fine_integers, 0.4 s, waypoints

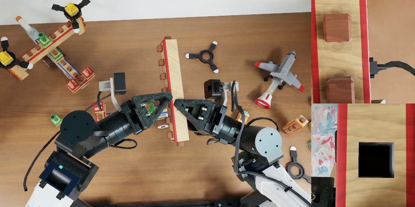R 229 -25 363, 38 88 30, 24 22 -95, 31. L 234 6 387, 47 -88 -1, -27 -15 95, 56. Camera 30 27 893, 36 -1 -93, -5 -100 -1
22873,-2514,36284,-12704,1742,-4618,3148,23391,636,38651,16072,1389,6335,5644

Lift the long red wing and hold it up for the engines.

20862,-1443,36171,-12940,787,-3792,0,23710,156,37570,16338,1559,6160,0
